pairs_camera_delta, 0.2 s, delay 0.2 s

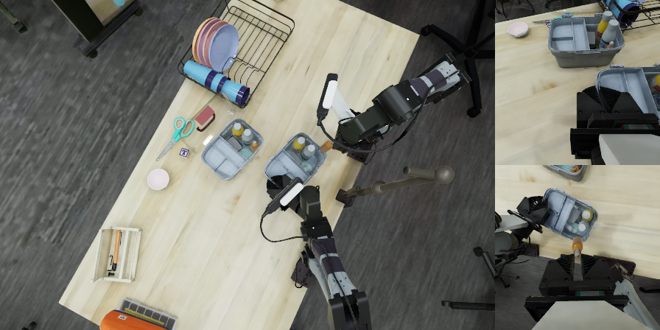R 265 -74 1017, -31 23 92, 30 -90 33, 15. L 83 53 1163, -59 -51 62, 73 -67 13, 5. Camera 1244, -1 -19 -98

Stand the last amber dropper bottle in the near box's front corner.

R: position x=-16 y=+31 z=+58 rotation rx=+5.6 ry=+11.2 rz=+0.4 grip=-15 | L: position x=+0 y=+0 z=+0 grip=-5
